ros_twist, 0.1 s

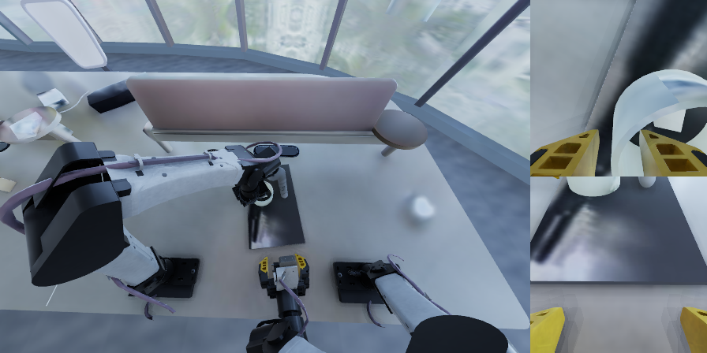R 37 -49 27, 84 8 -54, 12 -99 4, 86. L 236 54 35, 2 0 -100, 51 -86 1, 29. Camera 57 1 560, 45 1 -89, 2 -100 0

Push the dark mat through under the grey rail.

right_twist: {linear: {x: 0.001, y: 0.001, z: -0.038}, angular: {x: 0.05, y: 0.01, z: 0.00}}
right_gripper: {position: 0.094}
left_twist: {linear: {x: 0.012, y: -0.004, z: 0.117}, angular: {x: 0.02, y: -0.04, z: 0.00}}
left_gripper: {position: 0.030}
